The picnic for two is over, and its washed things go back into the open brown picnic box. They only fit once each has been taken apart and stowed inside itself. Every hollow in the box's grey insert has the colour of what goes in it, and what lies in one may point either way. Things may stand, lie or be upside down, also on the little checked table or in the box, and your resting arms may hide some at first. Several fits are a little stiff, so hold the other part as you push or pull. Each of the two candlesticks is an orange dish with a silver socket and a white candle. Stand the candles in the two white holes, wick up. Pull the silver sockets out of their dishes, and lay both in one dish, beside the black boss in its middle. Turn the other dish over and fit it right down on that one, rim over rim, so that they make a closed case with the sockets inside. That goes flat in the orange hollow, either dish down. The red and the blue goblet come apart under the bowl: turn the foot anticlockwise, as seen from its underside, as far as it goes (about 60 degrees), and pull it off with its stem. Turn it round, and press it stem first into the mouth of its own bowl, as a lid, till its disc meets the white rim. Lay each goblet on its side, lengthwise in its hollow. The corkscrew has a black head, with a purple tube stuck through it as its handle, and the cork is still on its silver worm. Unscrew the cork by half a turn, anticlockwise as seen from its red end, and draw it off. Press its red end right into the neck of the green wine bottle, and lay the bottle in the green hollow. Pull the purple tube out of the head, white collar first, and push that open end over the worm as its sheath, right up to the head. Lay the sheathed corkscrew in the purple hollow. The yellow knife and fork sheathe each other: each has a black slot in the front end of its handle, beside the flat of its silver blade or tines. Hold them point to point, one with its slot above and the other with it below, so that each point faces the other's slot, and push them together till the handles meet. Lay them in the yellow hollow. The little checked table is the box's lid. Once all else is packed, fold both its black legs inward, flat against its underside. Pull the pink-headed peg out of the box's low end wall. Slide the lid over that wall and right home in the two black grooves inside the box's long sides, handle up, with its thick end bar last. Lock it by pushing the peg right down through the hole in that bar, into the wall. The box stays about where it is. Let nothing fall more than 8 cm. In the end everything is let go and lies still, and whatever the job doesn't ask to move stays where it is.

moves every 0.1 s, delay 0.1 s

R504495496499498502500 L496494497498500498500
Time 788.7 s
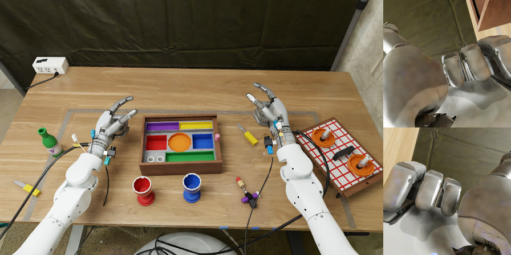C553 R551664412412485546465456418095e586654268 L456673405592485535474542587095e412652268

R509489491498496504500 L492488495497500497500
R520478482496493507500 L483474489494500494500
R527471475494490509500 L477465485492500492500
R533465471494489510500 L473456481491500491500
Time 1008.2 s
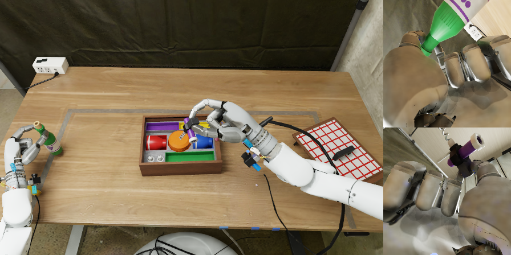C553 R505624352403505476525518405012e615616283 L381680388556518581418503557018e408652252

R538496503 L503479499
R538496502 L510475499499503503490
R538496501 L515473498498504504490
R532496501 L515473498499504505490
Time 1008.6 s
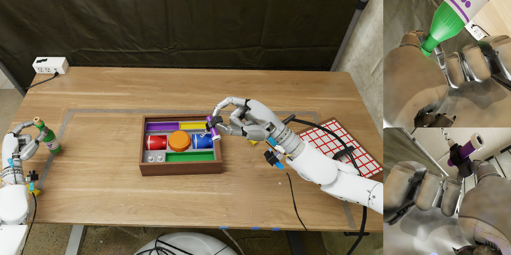C553 R519622352403505475525518405012e619612280 L384675388558522579419503558018e405651246

R522498502 L520473497498505506490
R515498501 L525471497496507507490
R513498500 L529468497496508507490
R508499501e501502494 L530470497496508508490
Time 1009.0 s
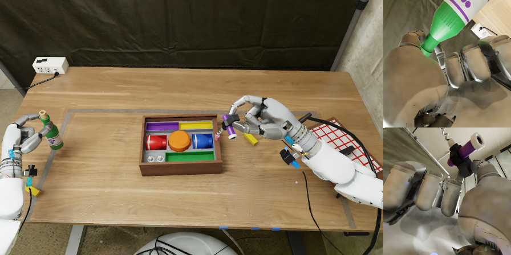C553 R528621352403505476525518405012e620610277 L392666387561531573423501564018e401648239

R503500501e500504495 L532472496495508508490
L533472496495508508490
L535473497495509508490
L537476497495509509490
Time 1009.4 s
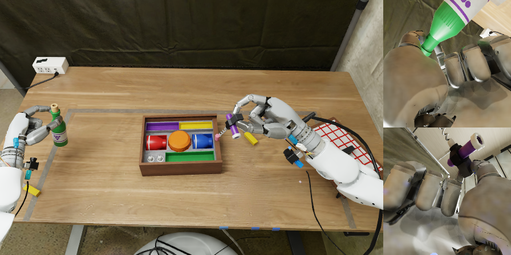C553 R529621353403505476525518405012e621610276 L403658386564544563430499571018e395642235

L535477497495508509490
L536479497495509509490
L538480497495510509490
L535482497495509508490
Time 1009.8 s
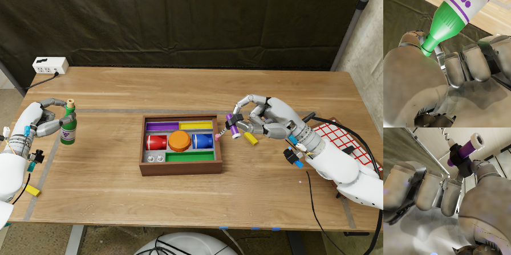C553 R529621353403505476525518405012e621610276 L416653385564557551438499579018e389636237

L537483498495509509490
L539485498495510509490
L537486498496509508490
L537489498495509508490
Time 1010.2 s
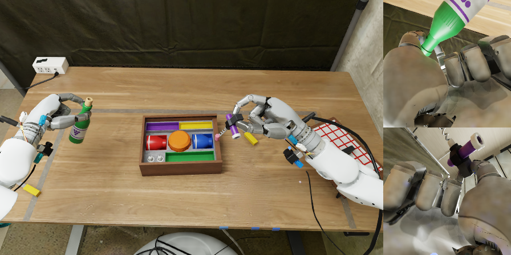C553 R529621353403505476525518405012e621610276 L429649384562568538447500585018e384630242

L540491498494510509490
Re500504495 L537490498496509508490
Re500505495 L536492499496509508490
L539497498494510509490e493479536
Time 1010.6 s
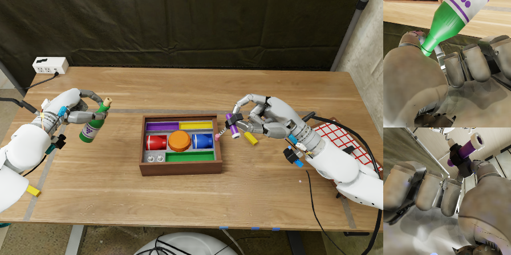C553 R529620353403506476525519405012e620611276 L442649382557578525456503590018e380624252

L536496498495509508490
L535496499496509509490
L537500499495509509490
L537499499496509508490
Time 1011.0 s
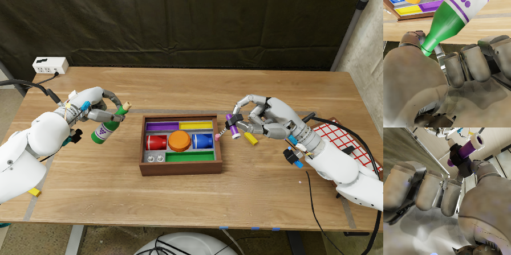C553 R529621353403505476525518405012e620612275 L452651381551585513465507593018e379619263

L537501499496509507490
L538505498495509508490
L537506498495509507490
L537507499495509507490
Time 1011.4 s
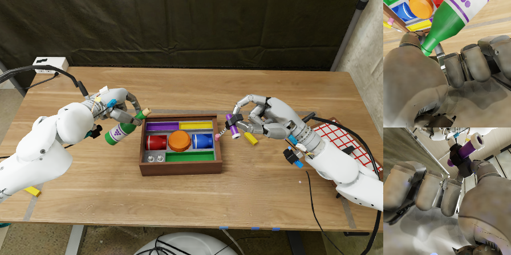C553 R529621353403505476525518405012e620612275 L465655380541591500474512596018e383618277

L536511499495509507490
L537512498494509507490
Re500505495 L536514498494508507490
Re500505495 L535515499495508508490
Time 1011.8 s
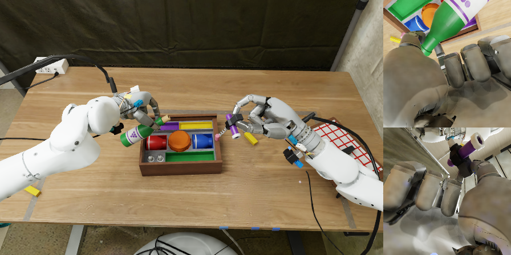C553 R529620353403506476525518405012e620612275 L479661379530595487484519597018e391618292

L535517498495508508490
L534519498495508507490
L532520498495508507490
R501498500 L531521498494508507490
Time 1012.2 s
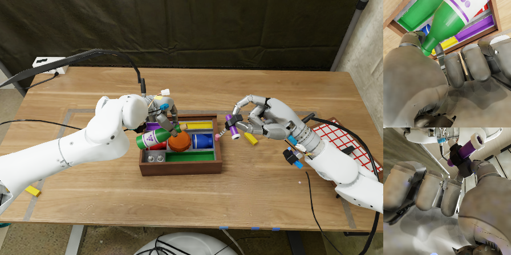C553 R529621353403505476525518405012e620613274 L492669378518596477491525596018e402617304

L530523498495507506490
L529524499496507506490
L526525497495507506490
L522523498496506505490
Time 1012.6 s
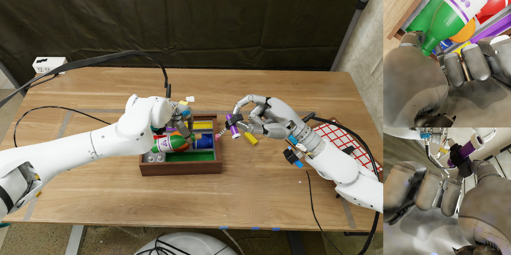C553 R529620352403505476525519405012e620613274 L502680377507595468497532595018e413617311

L517519500498504504490
Re499505495 L513517499498503503490
Re499506495 L511513499498503502490
L508510500
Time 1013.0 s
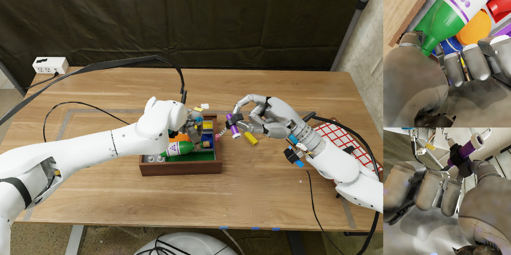C553 R529620353403506476525519405012e620613273 L508688377500593464500536593018e421618314

R499502499 L505508500
L504507500
L504508498499501501490
L504507498
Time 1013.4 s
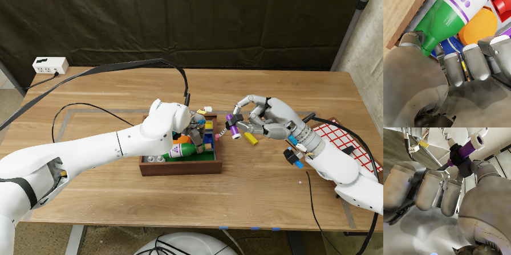C553 R529621352403505476525518405012e620614273 L510691377499593464500536593018e424619315

L503506499
L502506500
L501504500
L502501499
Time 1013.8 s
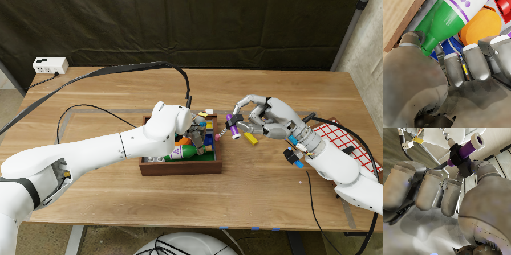C553 R529621352403505476525518405012e620614272 L510694377498593463500537593018e425620315

L502499500
L502499500
L502499500
L502499499
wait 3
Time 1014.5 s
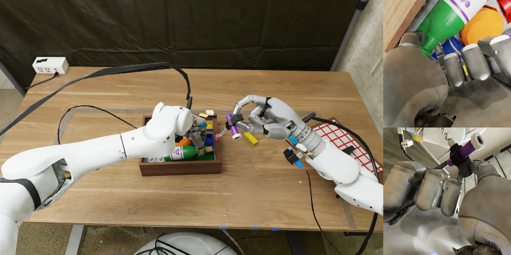C553 R529621352403505476525518405012e620614272 L511694377498593463501537593018e425620315

hold
L500505500
L500510500500500501490
L500509500
L501508499
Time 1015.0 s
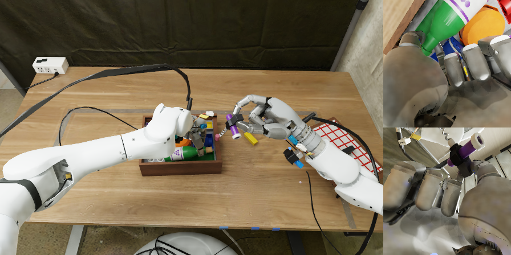C553 R529621352403505476525518405012e620614272 L511696377498593463500537593018e426621314

L501508500
L500509499
L500509499
L500509499
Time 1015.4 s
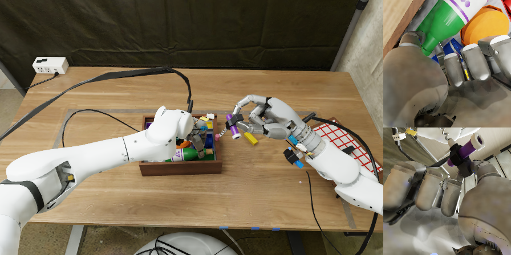C553 R529621352403505476525518405012e620614272 L511699377498593463501537593018e427622314

L499506500
L499504499
L500504500
L500503500
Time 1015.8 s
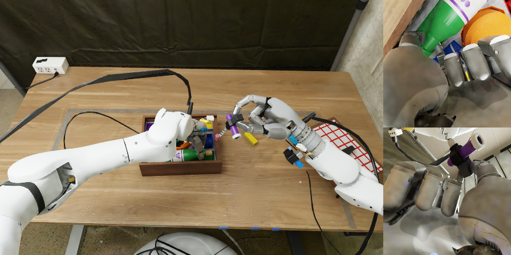C553 R529621352403505476525518405012e620614272 L511701377498593463501537593018e427623314

L500502500
L500501500500500501514
L500501500500500501505
hold
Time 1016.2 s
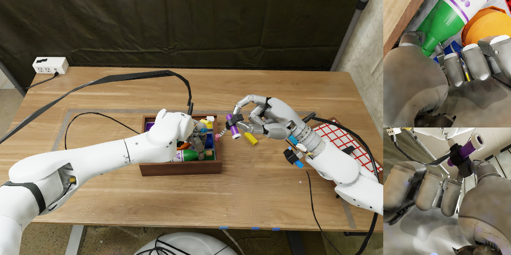C553 R529621352403505476525518405012e620614272 L511701377497593463501537593020e427623313

hold
hold
hold
hold
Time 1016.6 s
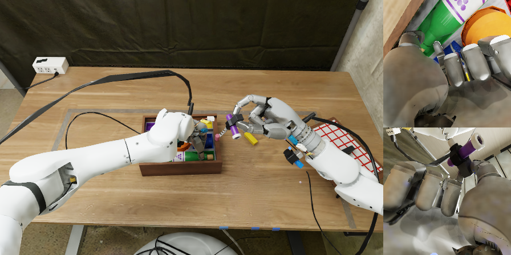C553 R529621352403505476525518405012e620614272 L511701377497593463500537593021e428623314

L500500500500500500509
L500500500500500500509
hold
hold
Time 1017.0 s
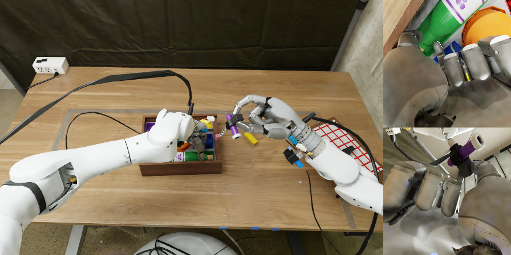C553 R529621352403505476525518405012e620614272 L511701377497593463500537593025e428623314

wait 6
L500495500
L500491500
L500484500
L499480501
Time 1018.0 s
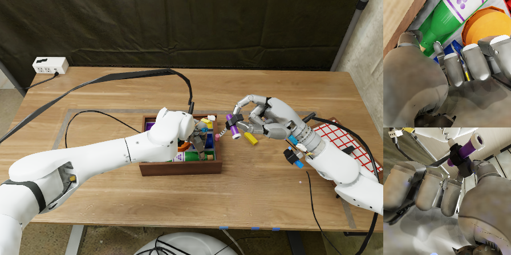C553 R529621352403505476525518405012e620614272 L511699376497593463500537593026e427622314

L498480501499499497500
L498484500498498495500
L495487498495497492500
L494489494492497489500
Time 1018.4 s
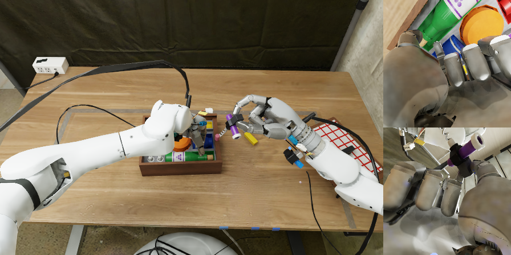C553 R529621352403505476525518405012e620615272 L511693376502592460501540592026e424620314

L492487494490495486500
Re499506496 L491486495490494484500
Re499506495 L491485496490494484500
L490485495490494484500
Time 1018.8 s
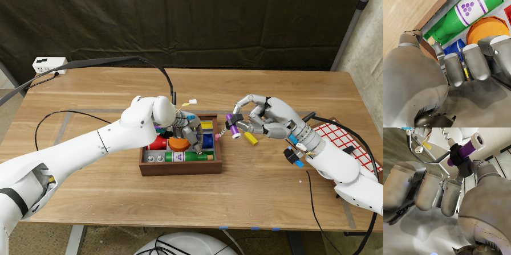C553 R529620353403506476525519405012e620615272 L509687373521583449505552586026e417622310

L490485495490494484500
L490486495490494484500
R500498501 L490487495490494485500
L489488495490493485500
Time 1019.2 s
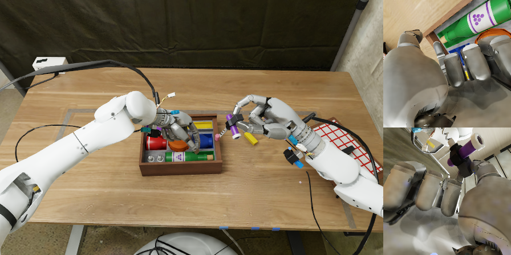C553 R529621353403505476525518405012e620616271 L507680370542568440512562578026e410626304

L489488495489494485500
L489488495489494484500
Re499506495 L489488495489494484500
Re499507495 L489489494489494485500
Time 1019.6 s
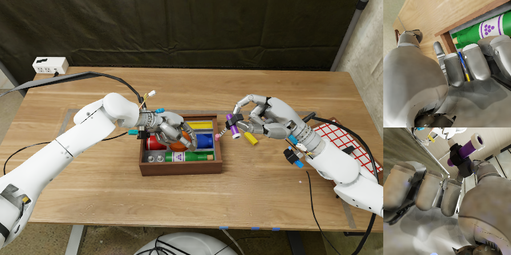C553 R529620353403506476525518405012e620616271 L504674367560547435521569569026e406629298

L490489493489494485500
L490488493490494485500
L490489493489494485500
L490489493489494485500
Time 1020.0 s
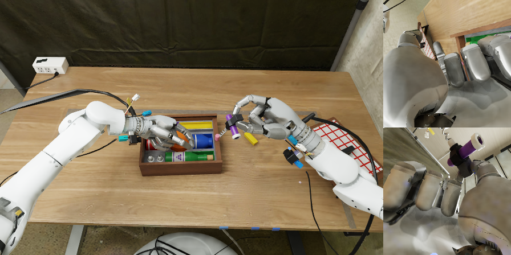C553 R529621353403505476525518405012e620618270 L502668365572522434532573560026e404634292

L491489493489494485500
L491489493489494485500
L491489493489494484500
Re499506495 L492488492489494484500
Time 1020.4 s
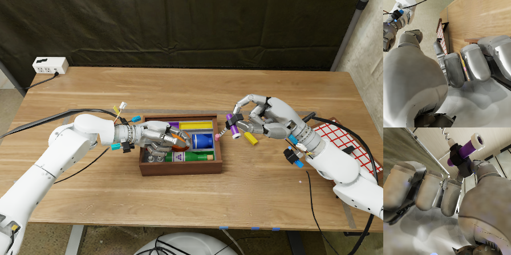C553 R529621353403505476525518405012e620618270 L498662362579496439544573552026e403638285

Re498507494 L492489492489494484500
L493489492489495485500
L493489492489495485500
L493488491489494484500
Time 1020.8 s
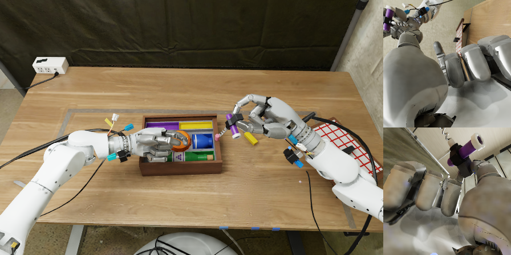C553 R529621353403505476525518405012e619619269 L496656359579470447556569545026e404643277

L493488491489494484500
L493489491489495485500e501510477
R499500501 L493488492489495485500e501509477
R499499502 L493489491489495485500
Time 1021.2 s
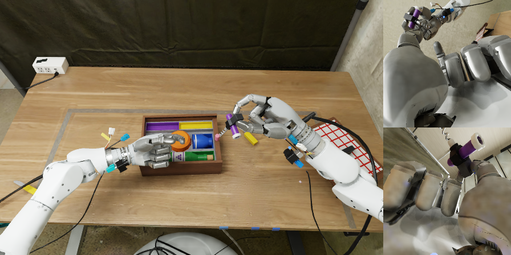C553 R529620353403505476525518405012e619620269 L493650356573445459568561539026e405647269

R491496510e494511502 L494489490489494485500
R484492518e490515507 L494489491489494485500
R478489522 L495490491490495486500
R474490523 L495491493492496488500
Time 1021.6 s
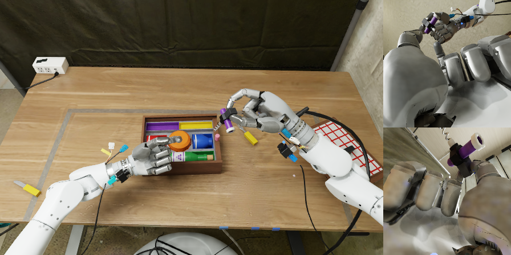C553 R525619357403505476525517405012e617623271 L491645354562426473578551537026e407651260

R472488523 L496492493493497490500
R469490518 L496492494493497490500
R466494513 L496492494493497490500
R465496510 L497493495493497491500
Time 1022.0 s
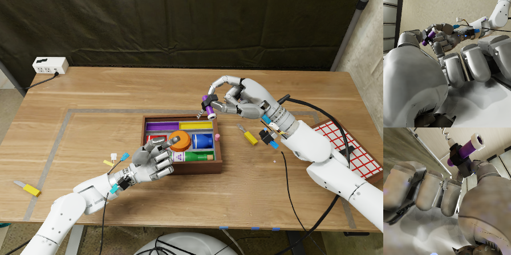C553 R513617365403506476524518405012e611629277 L489641351550415484583543535026e410653253

R465500500 L497495496495497494500
R466505491 L498496496497498495500
R469508487 L498497497497498496500
R477512483 L499498499
